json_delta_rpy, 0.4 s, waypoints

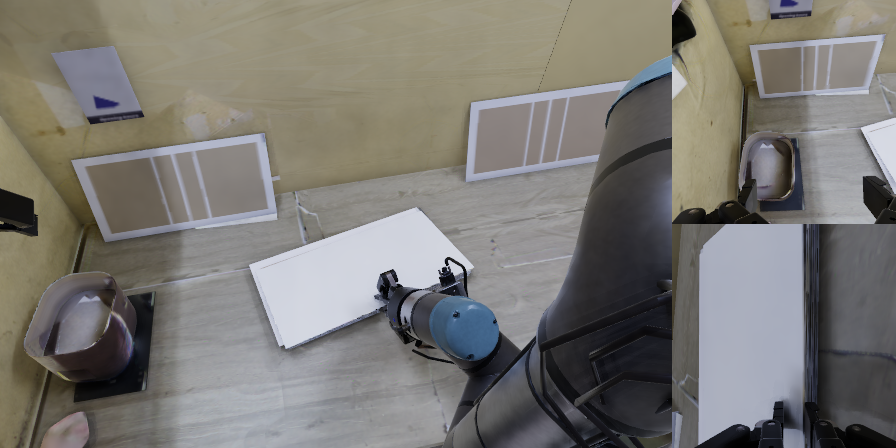R 419 -151 48, 62 14 -77, -75 -17 -64, 20. L 379 327 429, 48 -3 -87, -4 -100 1, 88. Camera 3 6 787, 65 -11 -75, -20 -98 -3

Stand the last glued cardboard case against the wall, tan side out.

{"right": {"position": {"x": 5.9, "y": 3.9, "z": 35.0}, "rotation": {"roll": 0.1, "pitch": -0.3, "yaw": 0.1}, "grip": 0.00}}
